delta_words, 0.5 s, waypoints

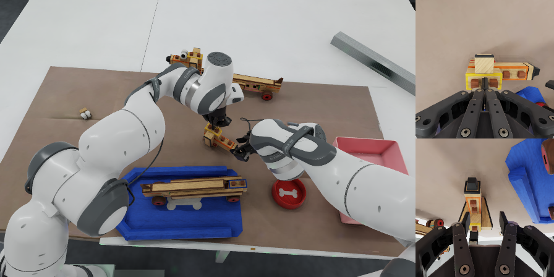R 123 861 480, -56 76 33, -51 0 -86, 52. L 41 854 562, 0 100 0, 86 0 -52, 0. Camera 975, 2 86 51, 100 -2 0

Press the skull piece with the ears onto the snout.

R right 0 open 1 L right 2 down 3 near 1 tipnear 1 tipright 1 open 1
